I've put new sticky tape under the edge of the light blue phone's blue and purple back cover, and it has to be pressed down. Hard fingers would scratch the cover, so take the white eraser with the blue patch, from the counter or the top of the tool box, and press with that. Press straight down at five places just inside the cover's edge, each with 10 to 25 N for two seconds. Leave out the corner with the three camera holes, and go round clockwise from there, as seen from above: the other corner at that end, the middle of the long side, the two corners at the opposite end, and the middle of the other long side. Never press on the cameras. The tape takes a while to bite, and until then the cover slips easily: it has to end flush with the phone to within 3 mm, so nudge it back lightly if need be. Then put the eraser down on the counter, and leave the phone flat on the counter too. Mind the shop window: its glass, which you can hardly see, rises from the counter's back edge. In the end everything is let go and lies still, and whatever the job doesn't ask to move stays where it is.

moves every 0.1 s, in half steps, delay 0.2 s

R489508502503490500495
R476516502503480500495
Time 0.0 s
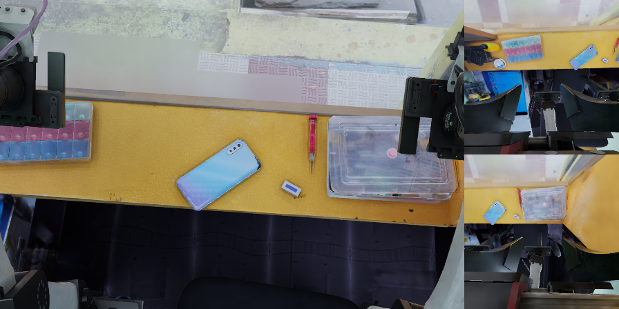C571 R573696324502588547600503491087 L427695337504588548600500491087

R455534504508468499489
R434538508514456501492
R441522508517462500495
R442520517520462503491
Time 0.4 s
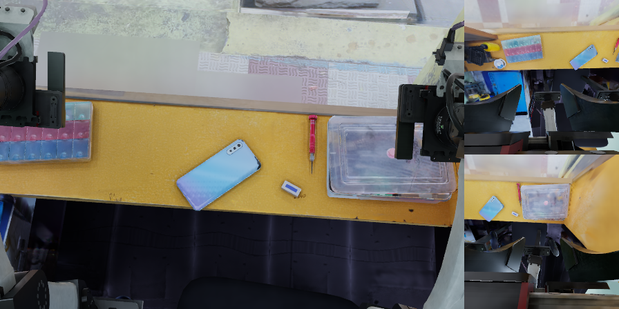C571 R570702324499590544600502499078 L427695337504588548600500491087

R442530521522462504491
R438538516519462504494
R434540518519460504491
R433538522521460506491
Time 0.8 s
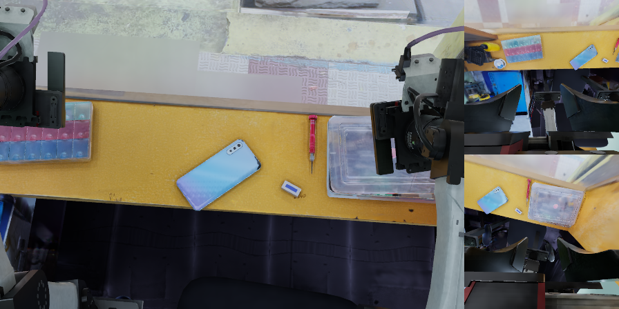C571 R561711324489589545598502519067 L427695337504588548600500491087

R432542521521460506495
R433546520520460507491
R432548521521460508492
R432548521521460508495
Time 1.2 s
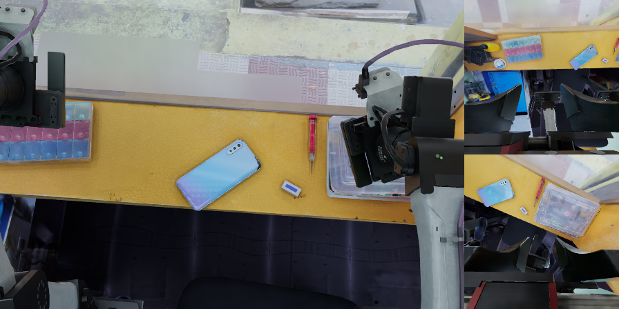C571 R554720325481587545594502534057 L427695337504588548600500491087

R432550521521460508491
R430550523522460511492
R433548522522460511494
R433548522520458513500
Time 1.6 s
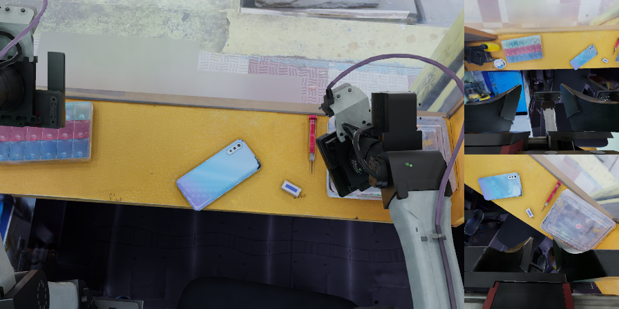C571 R545732325472586543586503551045 L427695337504588548600500491087

R433550522520456513500
R439550522518458513500
R441554518513456512500
R447550518513458512500
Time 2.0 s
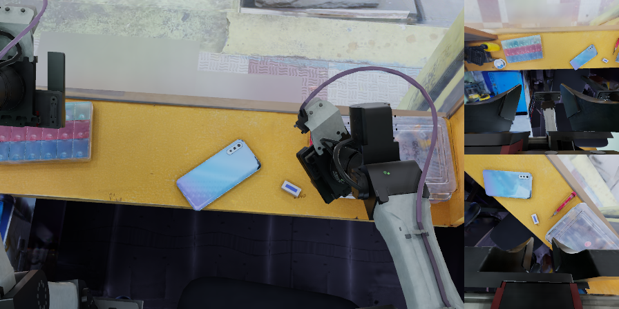C571 R538742326462583542576502565042 L427695337504588548600500491087

R449542514513460512500
R457530510512466511500
R461522508512470511500
R465520506509474512500
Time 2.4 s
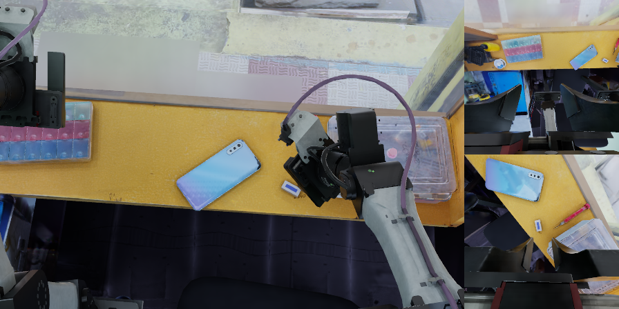C571 R533752327454581537564502577042 L427695337504588548600500491087

R469522502506476509500
R471520498503478510500
R474518498503482510500
R475518496503486510500
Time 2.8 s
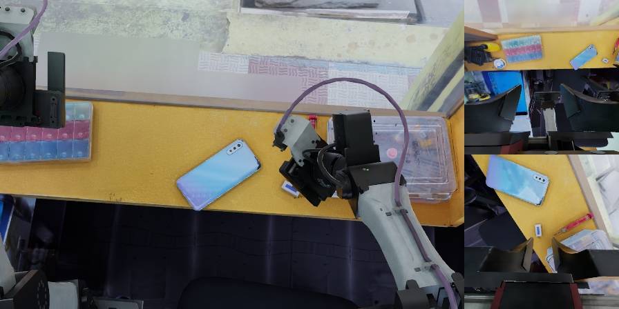C571 R531755329449579535557500582042 L427695337504588548600500491087

R476520495501490508500
R479514494500492507500
R480510497500492507500
R481508496500492507500
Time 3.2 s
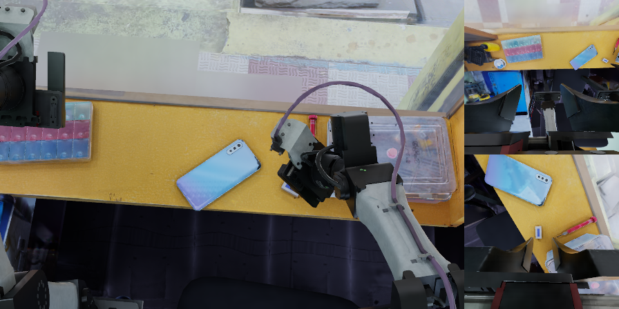C571 R530758329447578534554500584042 L427695337504588548600500491087

R482506494500492507500
R482506491500492507500
R482504491498492506500
R482504491498492506500
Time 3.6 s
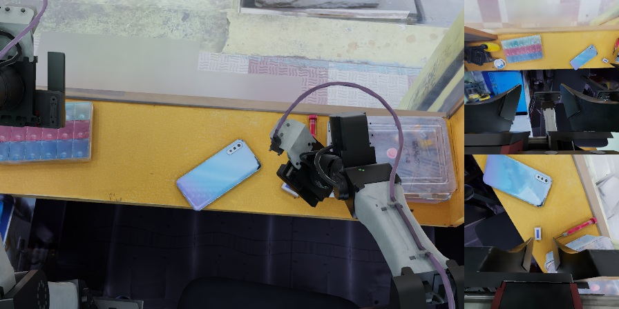C571 R530759330447578534553499585042 L427695337504588548600500491087

R482502491498492506500
R485502494498494506500
R489502494499496504500
R495502496
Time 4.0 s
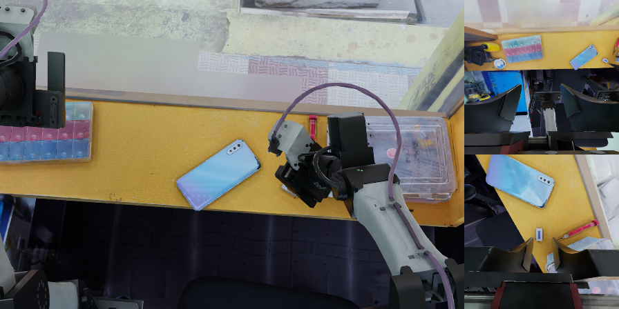C571 R529759329445577533552500586042 L427695337504588548600500491087

hold
hold
hold
hold
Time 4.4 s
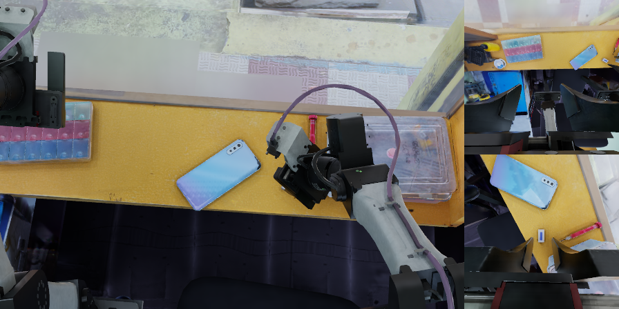C571 R528759328444576532550501586042 L427695337504588548600500491087

R498516499
R496528499
R494536498
R496526502
R498516506
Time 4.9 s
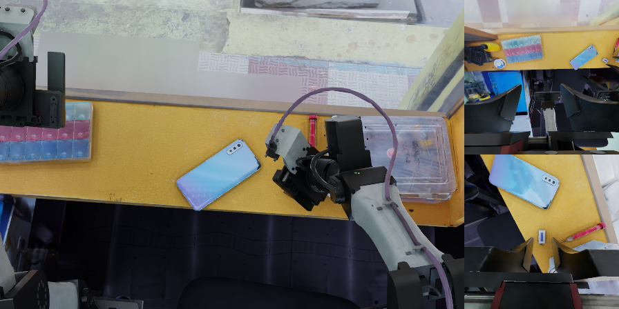C571 R527762328443577531550502587042 L427695337504588548600500491087

R498512509
R500516507
R499518504
R502516504
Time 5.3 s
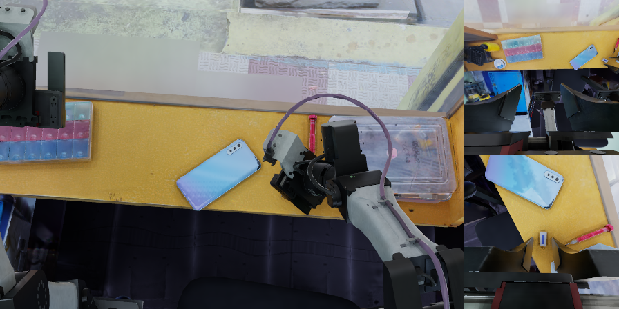C571 R526766327443576531549501587042 L427695337504588548600500491087

R502516504
R502512504500506500500
R502508504500506500500
R502504504500506500500
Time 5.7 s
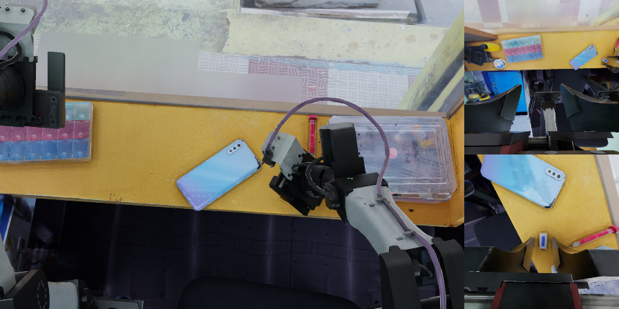C571 R526768327443576531549501587042 L427695337504588548600500491087

R502502504498506499500
R503502502497506500500
R503502500496506499500
hold
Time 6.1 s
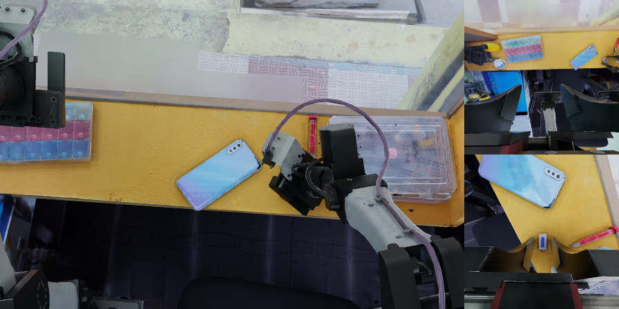C571 R526769328443576532549500587042 L427695337504588548600500491087

R503500502
R503500502
R504500501
R504500501
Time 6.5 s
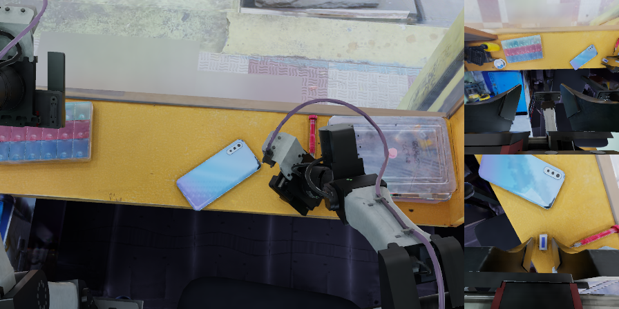C571 R526769328443576532550502586042 L427695337504588548600500491087

R504500501
R504500501
R504500501
R504500501
R503500502
hold
R502500501501500498460
R501500498500500500460
R500500497499498502477
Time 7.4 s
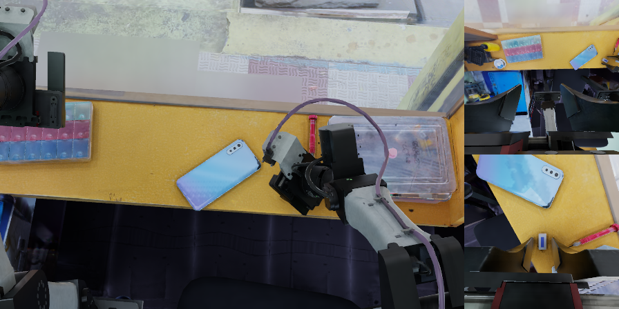C571 R526769328444576532551501586033 L427695337504588548600500491087

R498500496499498502486
R497500498499498502486
R498500496499498502486
R497482498
R496462499
R484438508494500491490
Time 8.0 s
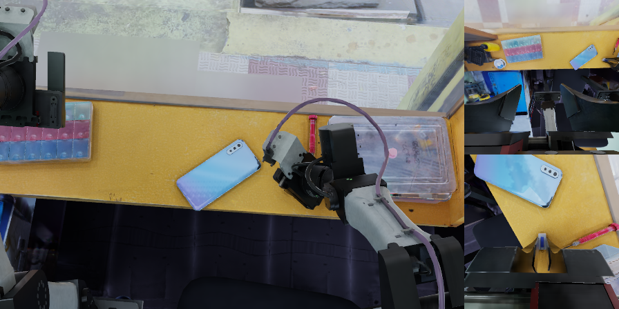C571 R527769328444577532551501586016 L427695337504588548600500491087

R475416516491502478490
R464416525486504469490
R468434523479510462490
R475474514471514456490
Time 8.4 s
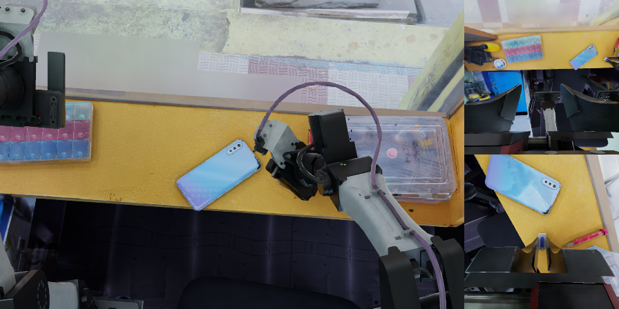C571 R523760331448580529549501587016 L427695337504588548600500491087

R483506502465516454490
R498514493472514461490
R504514495476514465490
R504512498481512468490
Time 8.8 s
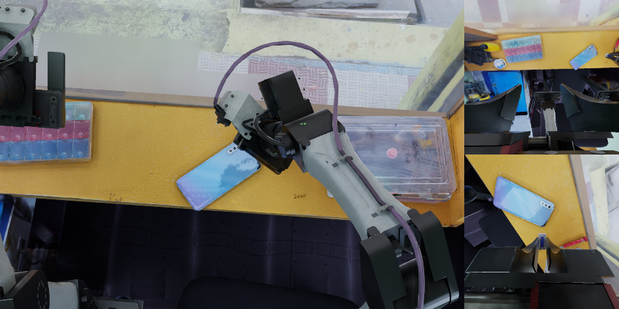C571 R514753337462590522550501586016 L427695337504588548600500491087

R498512503483510472490
R500512500485508476490
R504512498487508478490
R505512496488508476490
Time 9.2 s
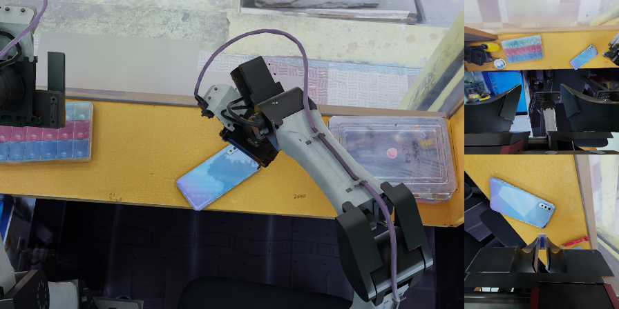C571 R511755339474596515553502584016 L427695337504588548600500491087

R504514498488506479490
R506514495490506480490
R509514494492504484490
R510512493494504488490
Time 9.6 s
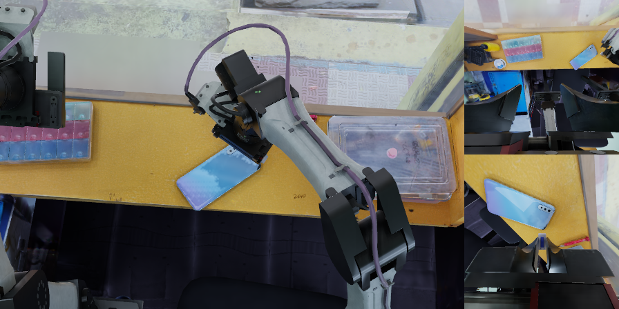C571 R510756340483598509555502583016 L427695337504588548600500491087

R509510494497502490490
R508506496498502493490
R506506495498502493490
R506506495498502493490
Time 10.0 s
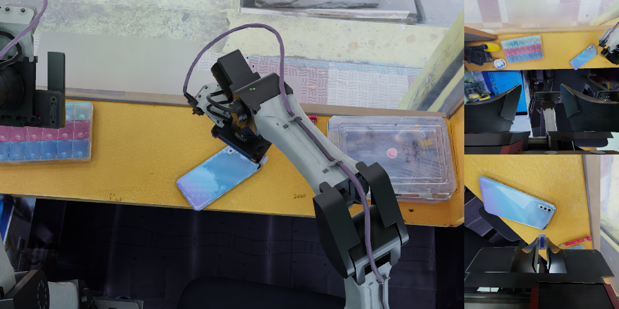C571 R510757340485599508556502583016 L427695337504588548600500491087

R506506495498502493490
R505504496499502494490
hold
hold
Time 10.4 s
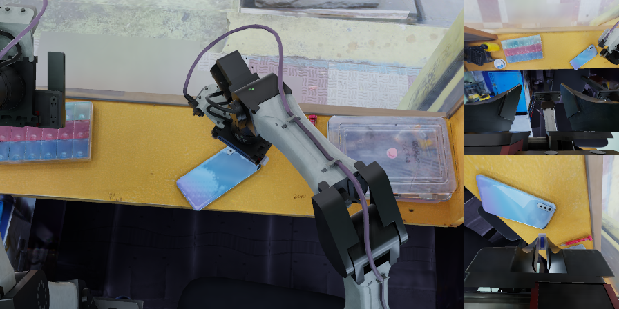C571 R511758339487599507557502582016 L427695337504588548600500491087

hold
hold
hold
hold
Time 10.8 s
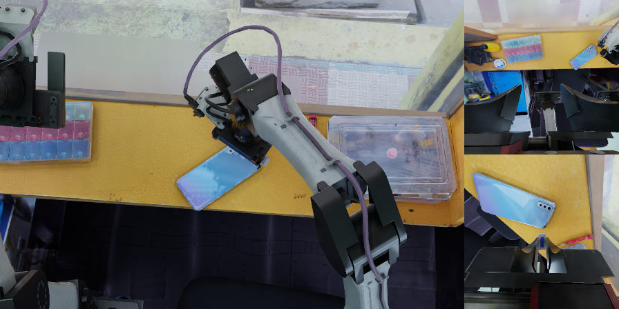C571 R511758339489599507557501582016 L427695337504588548600500491087

R501518498
R504532498
R505542496
R504544498
R501542506
R498536509
R498534509
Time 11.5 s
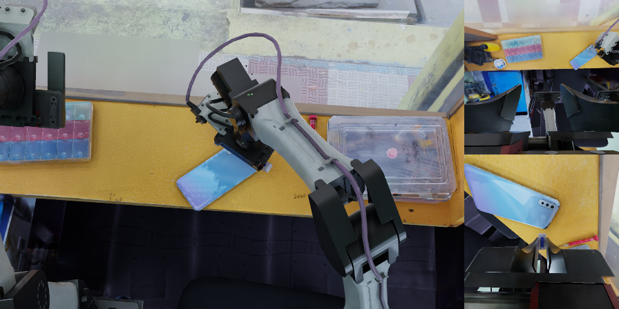C571 R512762337490599505557502582016 L427695337504588548600500491087

R500530507
R498528509
R498530509
R498532506
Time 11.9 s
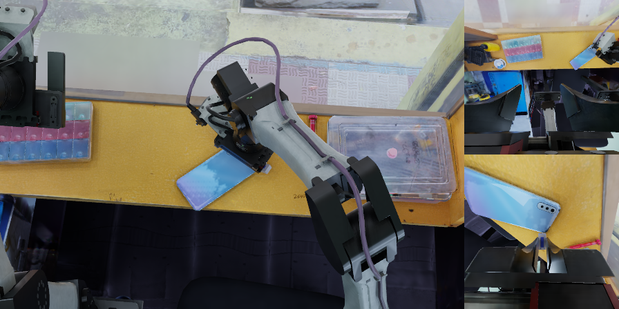C571 R512765338490599505557502582016 L427695337504588548600500491087

R499528504
R500522503
R500520503
R500520503
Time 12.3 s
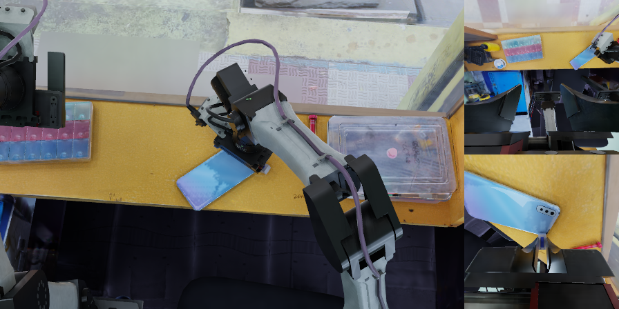C571 R512767338490599506557501582016 L427695337504588548600500491087

R500520503
R500520503
R500520503
R500520503
R500520503
R500520503
R500520503
R500520503
R500518503
R498518503
R496518502
R498522503
R498524503
R498524503
R496524502
R496524502
R498524503
R498524503
R498524503
R496524502
R498524503
R496524502
R498524503
R498524503
R496524502
R496524502
R498524503
R498524503
R498524503
R498524503
R498524503
R498524503
R496524502
R499492502502500501490
R500458500500500500490
R500440500
R498424503
R478440483
R459458462
R439472444
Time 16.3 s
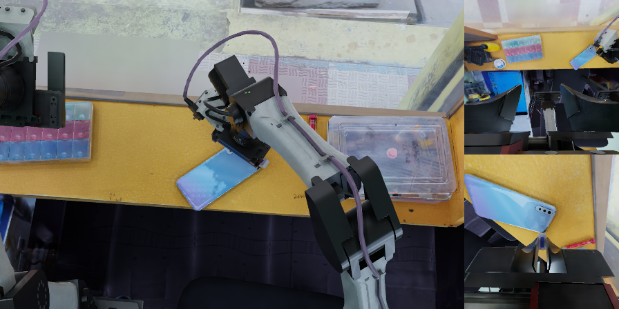C571 R510761340489599507557501582016 L427695337504588548600500491087

R431474446502500504490
R439474454504504505490
R466474475505506504490
R487474490505508504490
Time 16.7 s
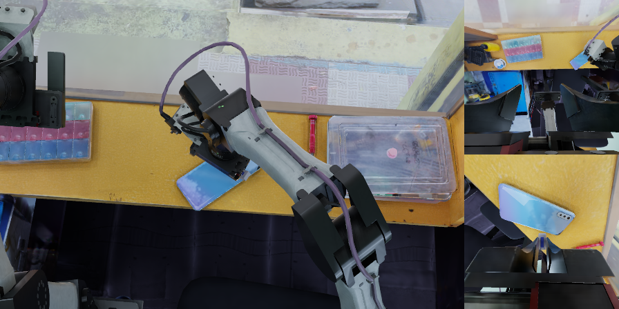C571 R501761332490599505555502584016 L427695337504588548600500491087

R500474503505506504490
R502474504505504504490
R502474504505502504490
R504474505505502504490
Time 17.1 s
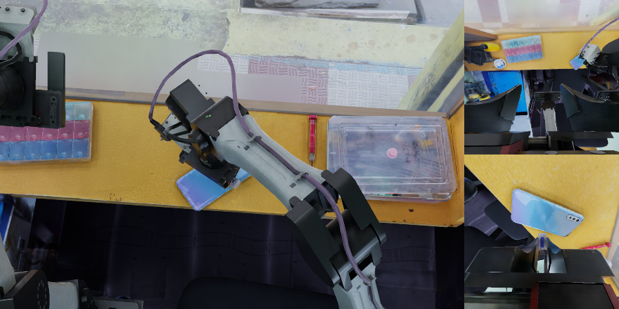C571 R497761329490599504556502583016 L427695337504588548600500491087

R502492504505502504490
R502506504505502504490
R500522503
R502530504
